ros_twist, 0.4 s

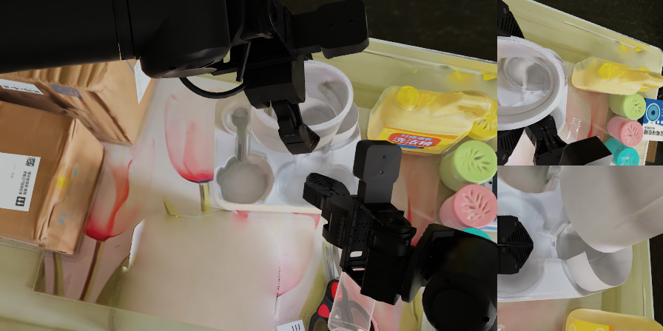R 411 -36 24, 42 40 -81, 32 -90 -29, 0. L 474 5 187, 10 -33 -94, -96 -29 0, 90. Camera 204 14 958, 22 6 -97, 26 -97 0

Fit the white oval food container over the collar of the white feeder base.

right_twist: {linear: {x: 0.000, y: 0.000, z: 0.000}, angular: {x: 0.00, y: 0.00, z: 0.00}}
right_gripper: {position: 0.000}
left_twist: {linear: {x: 0.043, y: -0.046, z: -0.002}, angular: {x: -0.01, y: 0.01, z: -0.26}}
left_gripper: {position: 0.076}
